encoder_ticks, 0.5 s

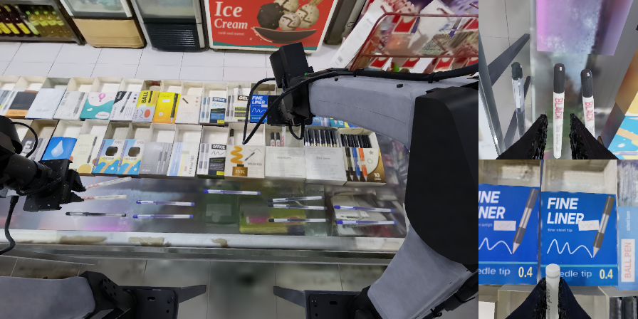R joints 20 113 73 -23 11 18, 443 -104 55, 49 -3 -87, -2 -100 3, 11. L joints 37 93 53 -48 5 -58, 220 377 41, 7 -6 -100, 100 8 6, 21. Camera 57 7 558, 45 1 -89, 2 -100 0
2277,3330,2883,1784,2173,2251,11,2472,3108,2647,1500,2105,1390,21

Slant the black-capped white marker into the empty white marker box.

2277,3326,2882,1686,2139,2281,0,2474,3137,2650,1520,2105,1396,22
